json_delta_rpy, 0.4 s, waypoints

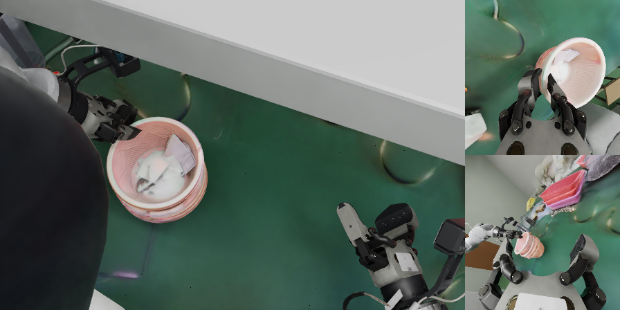R 397 -211 256, 72 69 -7, 46 -56 -69, 121. L 367 169 168, 34 -43 -84, -41 -87 28, 10. Camera 155 -126 949, 30 15 -94, 45 -89 0

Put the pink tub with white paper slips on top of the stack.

{"left": {"position": {"x": -2.2, "y": 0.4, "z": -11.2}, "rotation": {"roll": 0.7, "pitch": 0.0, "yaw": 0.1}, "grip": 0.35}}
